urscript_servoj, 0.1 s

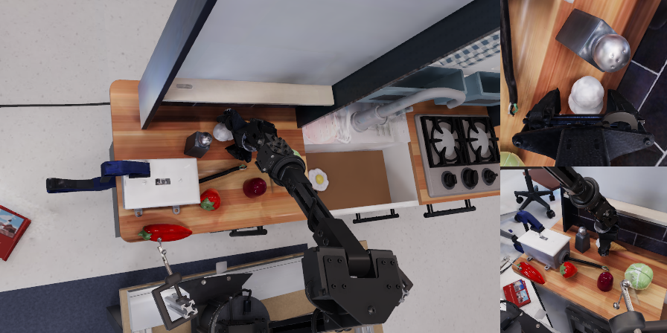R joints -9 15 33 10 21 50, 336 -41 135, 38 2 -93, 86 37 36, 52. Camera 158 247 800, 15 -43 -89, -10 -90 42
servoj([-0.1607, 0.2698, 0.5678, 0.1789, 0.3616, 0.8672])
rq_move(7)

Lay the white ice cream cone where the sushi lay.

servoj([-0.1611, 0.3005, 0.5561, 0.1941, 0.3436, 0.8316])
rq_move(2)
